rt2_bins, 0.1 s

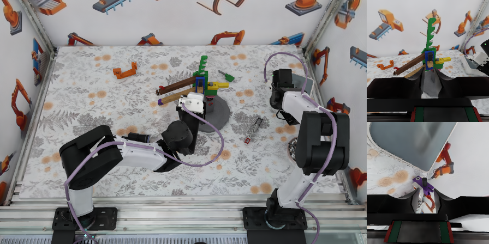R 340 -450 88, 28 -67 -69, 24 -65 72, 42. L 336 -52 218, 97 -20 15, -20 -98 4, 27. Camera -177 -3 948, 50 -1 -87, 0 -100 1

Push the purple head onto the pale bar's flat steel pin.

0 128 127 127 128 128 127 140 128 128 128 128 128 128 179
